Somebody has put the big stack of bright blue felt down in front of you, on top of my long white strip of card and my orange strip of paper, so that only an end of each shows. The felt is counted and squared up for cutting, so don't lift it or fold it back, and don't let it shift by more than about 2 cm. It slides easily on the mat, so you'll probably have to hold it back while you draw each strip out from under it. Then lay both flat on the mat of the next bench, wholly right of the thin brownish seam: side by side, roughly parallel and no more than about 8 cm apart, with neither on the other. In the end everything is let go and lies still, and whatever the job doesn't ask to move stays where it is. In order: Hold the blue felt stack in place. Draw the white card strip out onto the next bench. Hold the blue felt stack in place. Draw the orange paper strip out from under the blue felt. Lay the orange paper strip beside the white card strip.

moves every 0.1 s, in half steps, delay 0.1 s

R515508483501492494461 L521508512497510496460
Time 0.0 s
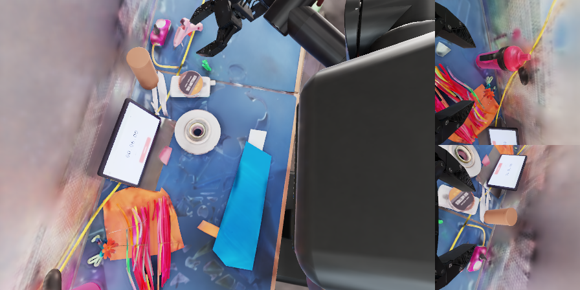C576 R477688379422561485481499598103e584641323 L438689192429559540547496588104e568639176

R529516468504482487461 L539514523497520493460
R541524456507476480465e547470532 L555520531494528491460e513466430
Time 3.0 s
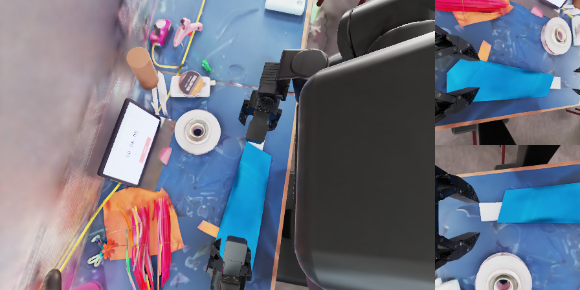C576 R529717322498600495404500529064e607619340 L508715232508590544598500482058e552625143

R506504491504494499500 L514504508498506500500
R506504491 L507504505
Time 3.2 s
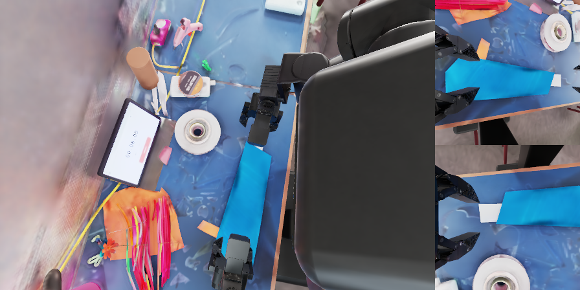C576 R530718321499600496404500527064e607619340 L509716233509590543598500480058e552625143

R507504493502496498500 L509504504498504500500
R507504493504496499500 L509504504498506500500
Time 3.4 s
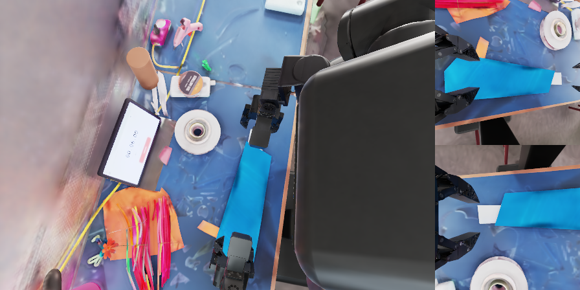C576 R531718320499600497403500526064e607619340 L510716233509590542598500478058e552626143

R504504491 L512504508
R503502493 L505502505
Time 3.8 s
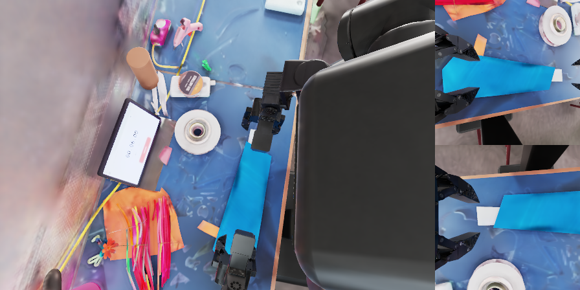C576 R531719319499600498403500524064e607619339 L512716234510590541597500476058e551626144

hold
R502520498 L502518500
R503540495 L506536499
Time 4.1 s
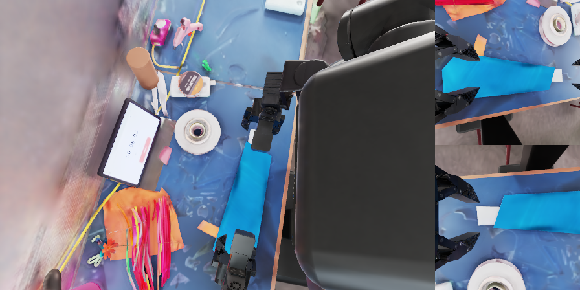C576 R532719319499600498403500524064e607620339 L512717234510590541597500476058e551626144

R503546493500502498500 L507540497
R501540494 L508534499
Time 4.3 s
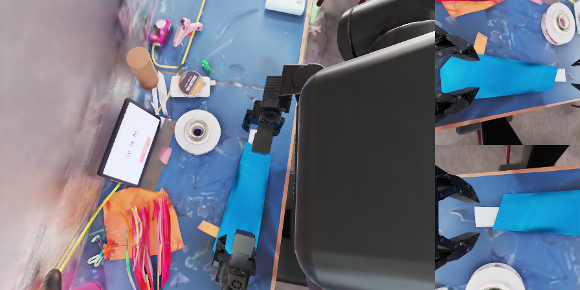C576 R532724319500600498403500525064e606621338 L512721234510591541597500476058e551627145

R499524494 L504522499
R499518496 L504518501
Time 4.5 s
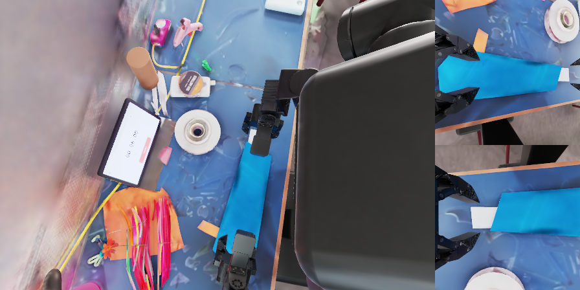C576 R533727318500600499403500525064e605623336 L513724234510591541597500476058e552627145

R497520496 L502518500
R499518496 L502516500
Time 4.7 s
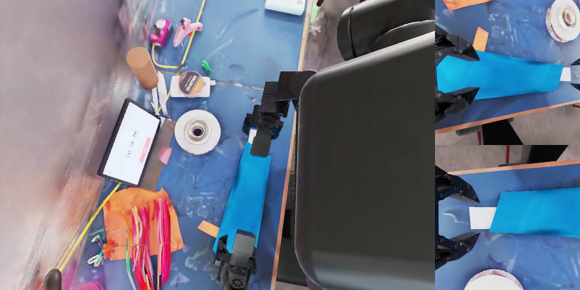C576 R533729318500600498403500525064e605623336 L513726234510591541597500476058e552628146

R497514496 L502512500
R497514496 L500510502
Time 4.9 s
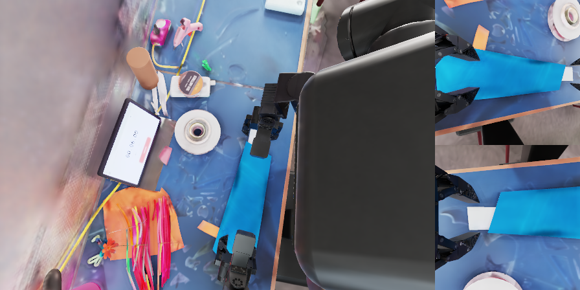C576 R533731318500600499403500525064e605624335 L513727233510591541597500476058e552628146

R498514498 L502512502
R498508498 L500508502
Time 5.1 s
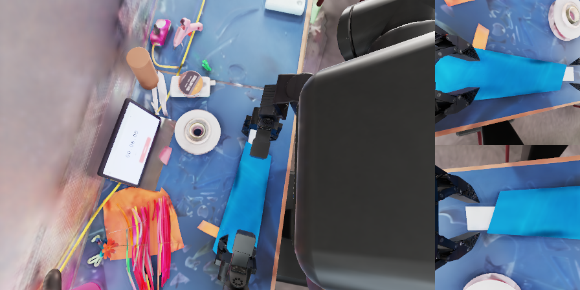C576 R533732318500600498403500525064e604624335 L513728234510591541597500476058e552629147

R498508498 L500508502
R497510496 L500510500
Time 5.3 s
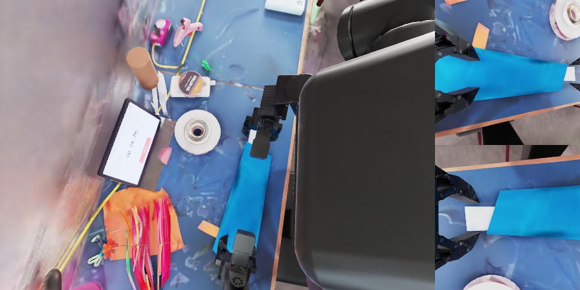C576 R533733318500600499403500525064e604625335 L513729234510591541597500476058e551629147

R498508498 L500508500
R498504498 L502504500
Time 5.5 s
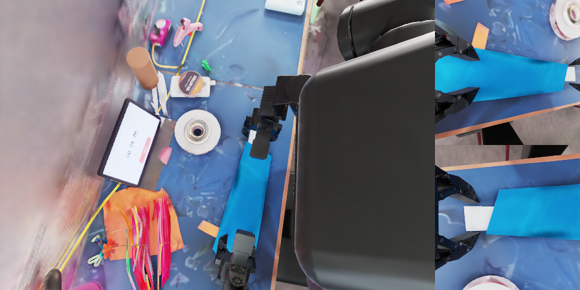C576 R533734318500600499403500525064e604625335 L513730234510590541597500476058e551629147

R500500500 L500500500
R500500500
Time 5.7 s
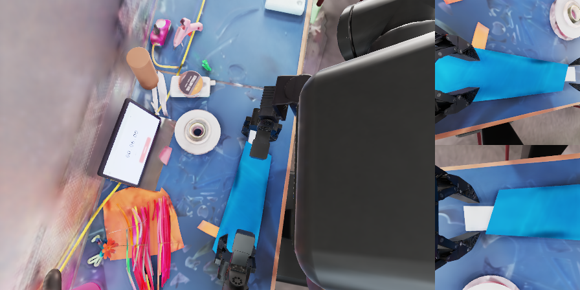C576 R533734318500600498403500526065e604625335 L513730234510590541597500476058e551629147

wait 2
R500500500500500500484
R500500500500500500484
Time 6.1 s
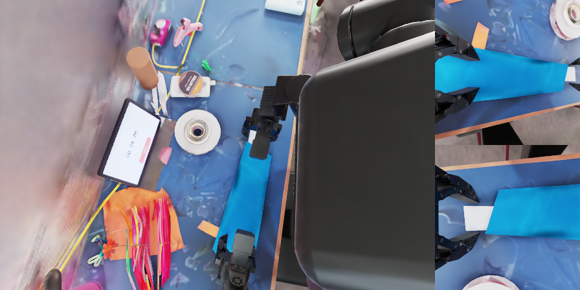C576 R533733318500600498403500526063e604625335 L513730234510590541597500476058e551629147

R502500500500500500487
R506502499500500498494
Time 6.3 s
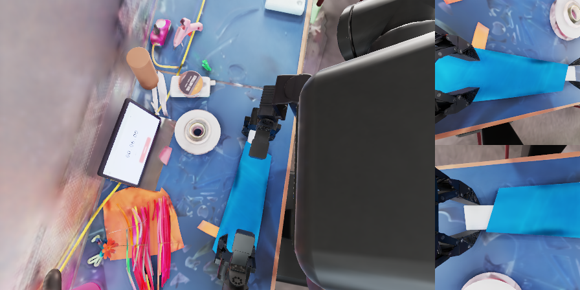C576 R532733318499600499403499526055e604625335 L513730234510590541597500476058e551629147

R508502499500500498494
R508502499500500498494
R506502499500500498504
R506502499
R508502499
R506502499
R506502499
R506502499
R506502499
R506502499
R506502499
R504500499
R500498500
hold
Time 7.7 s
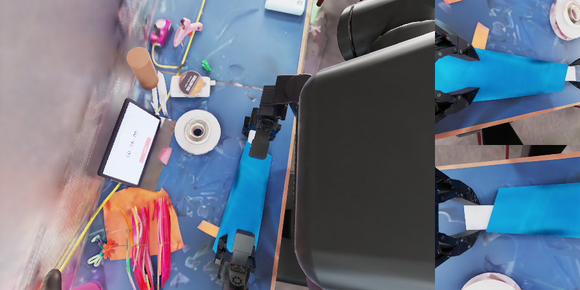C576 R532733318499600499403500526055e604625335 L513730234510590541597500476058e551629147

hold
hold
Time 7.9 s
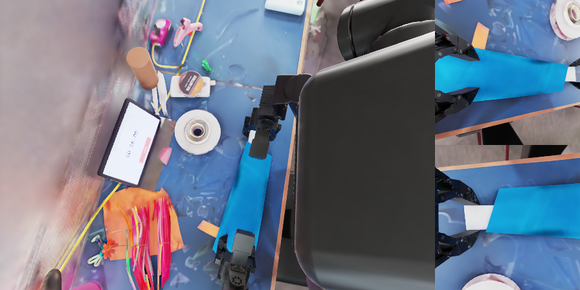C576 R532733318500600498403500526055e604625335 L513730234510590541597500476058e551629147

hold
R498498500500500502508 L500502500
R500496502
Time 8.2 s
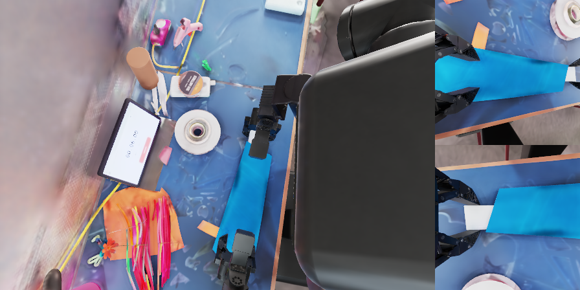C576 R532733318500600498403500525055e604625335 L513730234510590541597500476058e551629147

R503496507
R504496511
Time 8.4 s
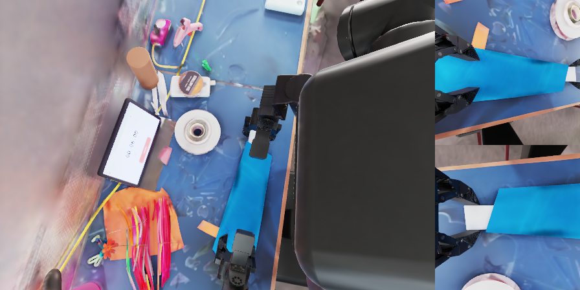C576 R532733318500600498403500525055e604625335 L513730234510590541597500476058e551629147

R503496516
R501498516
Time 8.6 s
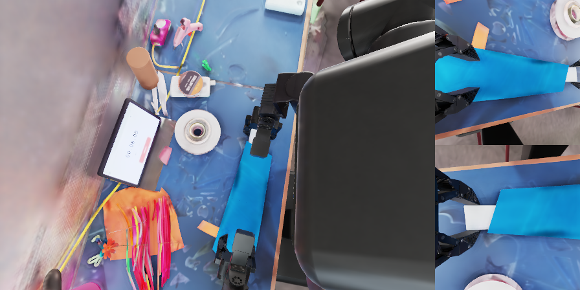C576 R533732319500600498403500526055e604624336 L513730234510590541597500476058e551629147

R501498516
R503498516
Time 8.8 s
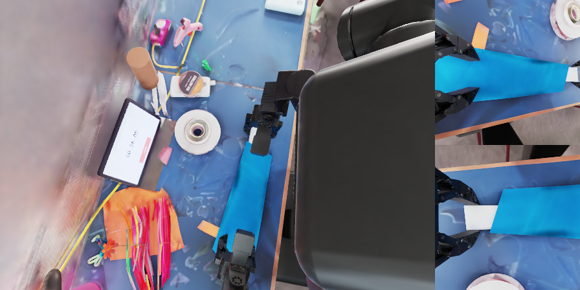C576 R533732320500600498403500526055e605623336 L513730234510590541597500476058e551629147

R502498510
R499498506
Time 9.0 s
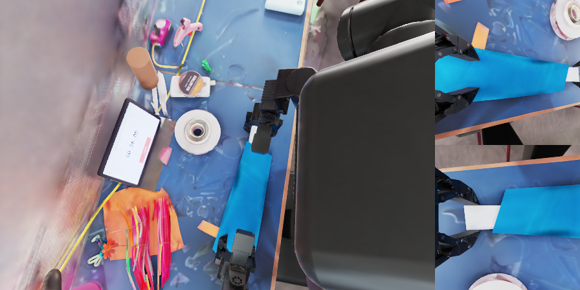C576 R533732321500600498403500526055e605623337 L513730234510590541597500476058e551629147

hold
hold
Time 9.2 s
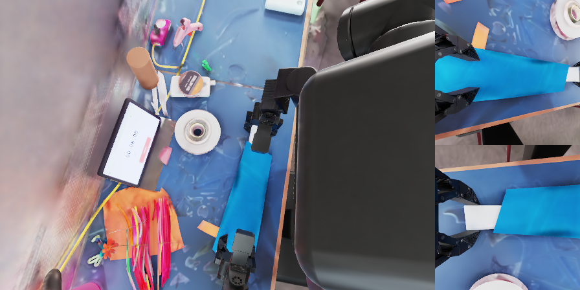C576 R533732322500600498403500526055e605623337 L513730234510590541597500476058e551629147

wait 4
R506500523
R513500548
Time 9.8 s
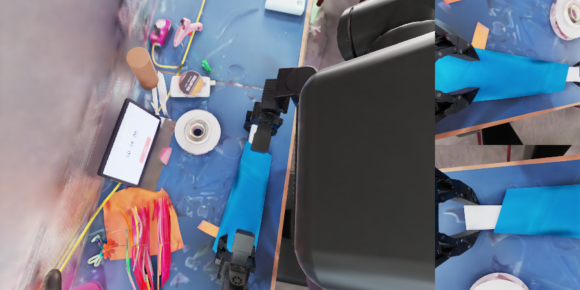C576 R533732322499600498403500526055e605622338 L513730234510590541597500476058e551629147

R519500570
R522500573
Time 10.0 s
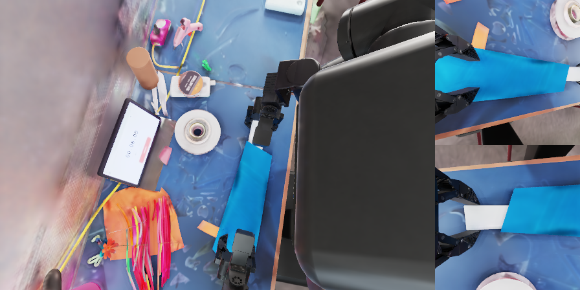C576 R534732327499600498403499525055e606620340 L513730234510590541597500476058e551629147

R522500575
R522500575
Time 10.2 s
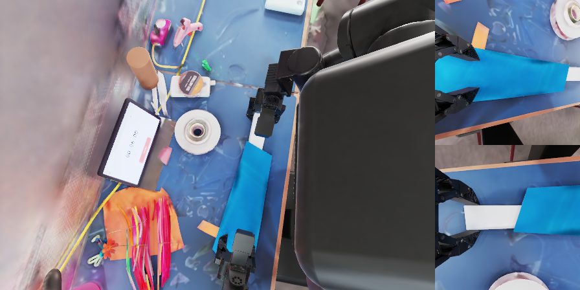C576 R536732334499600498403499525055e606617343 L513730234510590541597500476058e551629147

R523500577
R525500577
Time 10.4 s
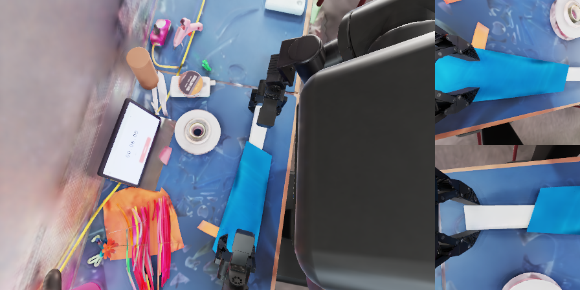C576 R538732341499600498403499525055e606614346 L513730234510590541597500476058e551629147

R524500575
R524502575
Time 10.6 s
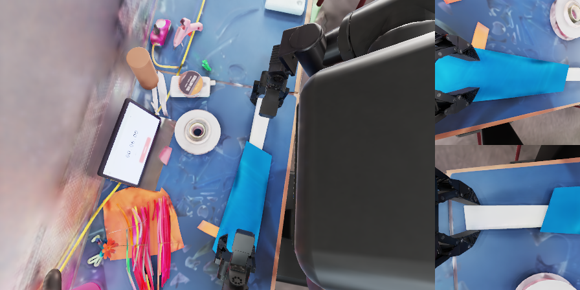C576 R540732348499600498403499525055e606611349 L513730234510590541597500476058e551629147

R522500575
R523500577
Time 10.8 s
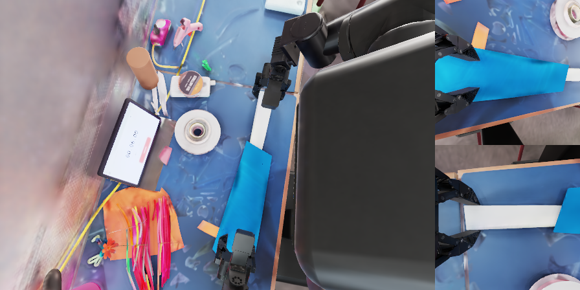C576 R542732355499600498403499525055e606609352 L513730234510590541597500476058e551629147

R522500575
R524500575
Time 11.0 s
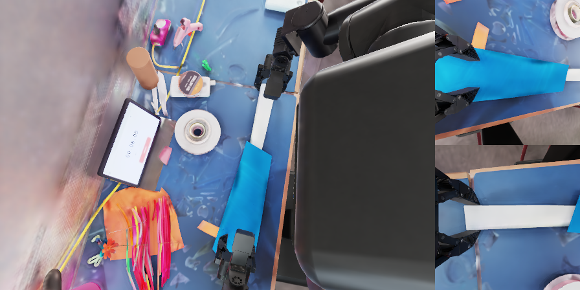C576 R544732362499600498403499525055e605607354 L513730234510590541597500476058e551629147

R522500575
R522500575
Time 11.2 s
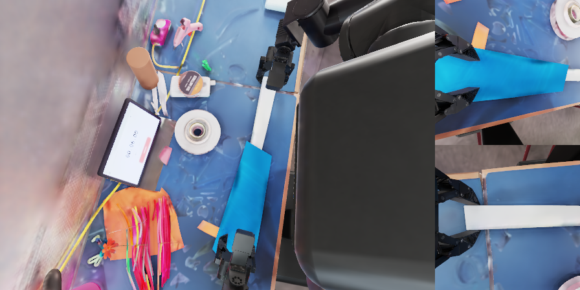C576 R546732369499600498403499525055e604605356 L513730234510590541597500476058e551629147

R522500575
R524500575502502498500
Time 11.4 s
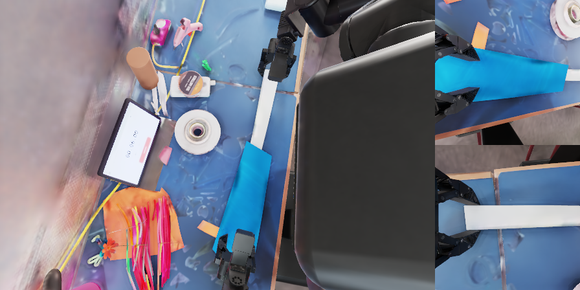C576 R548732376499600498403499525055e603604358 L513730234510590541597500476058e551629147

R524500575502512498500 L489480504502492500500
R522498573502518500500 L479458508504482499500
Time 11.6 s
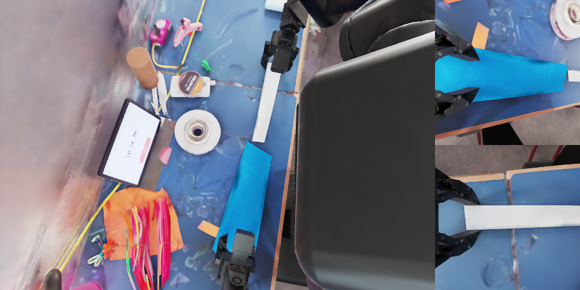C576 R550732383500600498404500527055e601603360 L513730234510590541597500477058e552629147

R523498571500524500500 L466460516506470501500
R527500570500526500500 L463472521508464500500
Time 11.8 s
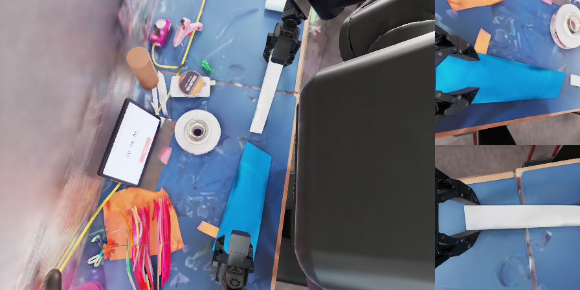C576 R553732390500600498406500534055e600603360 L510726234506590543599500485058e553629148

R527500570502528500500 L463486521508460499500
R527500568502528500500 L461490520508460500500
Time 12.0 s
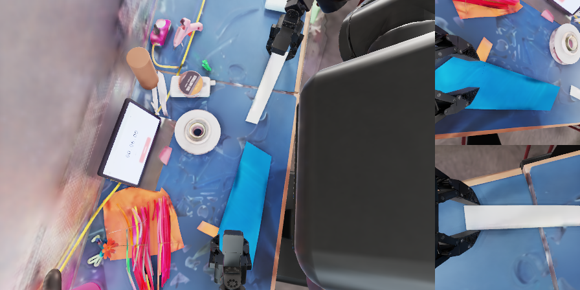C576 R556732396500600498410501543055e599604361 L506725236501589545600500498058e557630150

R522500561502528500500 L465492521506460501500
R520500553500530500500 L469492518504460499500
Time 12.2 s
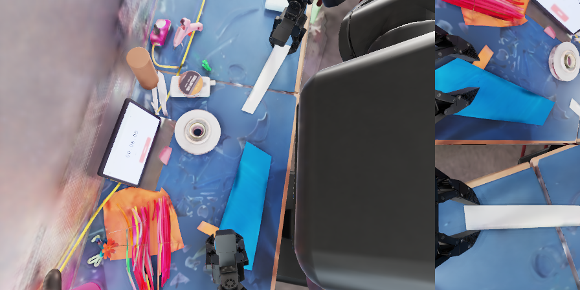C576 R559732403500600498414500551055e598605361 L502725237494588546599501512058e561631154

R514500544500534502500 L473490519504460499500
R515500538500536502500 L474492515504460501500
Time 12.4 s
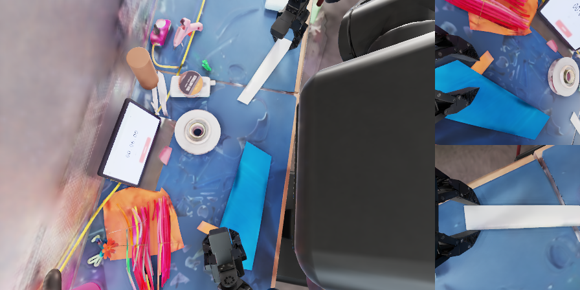C576 R560731408499600499420500560055e597606361 L499724238487588545596500526058e565632159

R511502526500538500500 L476494515504460501500
R508502521500540500500 L480494512502460500500
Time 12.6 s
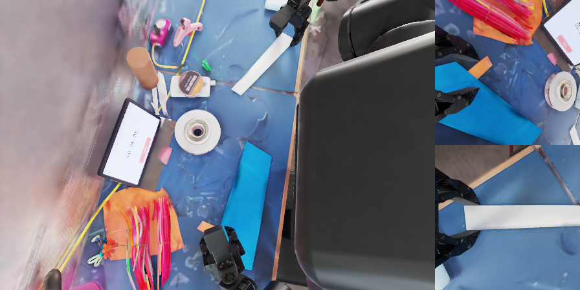C576 R562731411499600499429500570055e596608360 L497724239480588544592501540058e570633165

R502502512500540502500 L480492512502458500500
R502502510500540500500 L480492514502458500500
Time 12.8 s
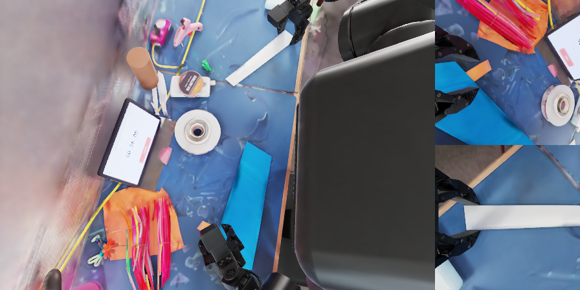C576 R563732414499600499440500580055e596610359 L495724240475588540585501552058e574634171

R499502506500540500500 L482494512502460500500e519502549
R497500507500538502500 L481494510502460500500e512502541
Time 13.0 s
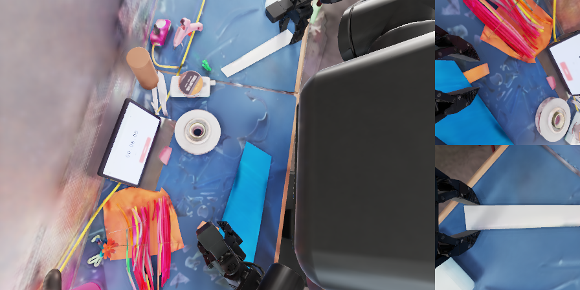C576 R564732415500600500452500588055e597611358 L493724241469588536576500565058e577634177

R496500501498524502500 L485492507500478500500
R496500499498508502500 L486492511502480502500
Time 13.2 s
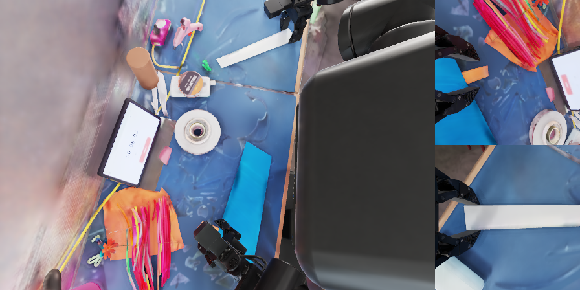C576 R564732415499600500462500593055e597613356 L492725241466588532568500573058e578634181

R496502499 L481492508500474502500
L489496506502474500500e502502522
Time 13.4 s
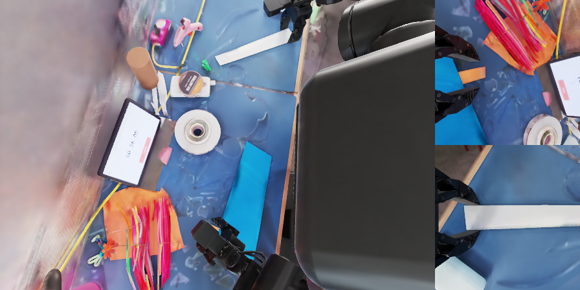C576 R564732415499600499464500593055e597613356 L491724242463588529563501578058e579634184

L489498506502474500500e497504517
L482496499500472500500
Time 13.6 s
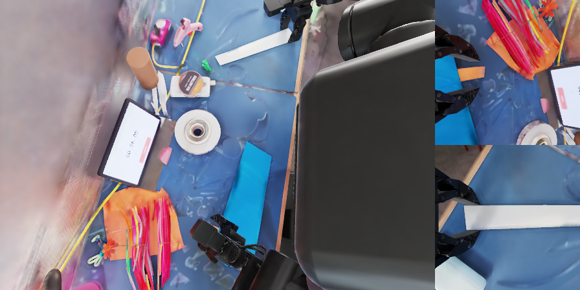C576 R564732415498600499464500593055e597613356 L490724242461588526555500584058e580634188

L485494505502476500500
L488494502500488500500
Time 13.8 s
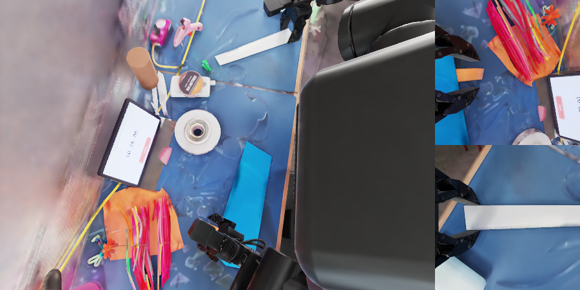C576 R564732415498600499464500593055e597613356 L489724243459588522547500588058e580634190

L492496500e493504493
L492496501
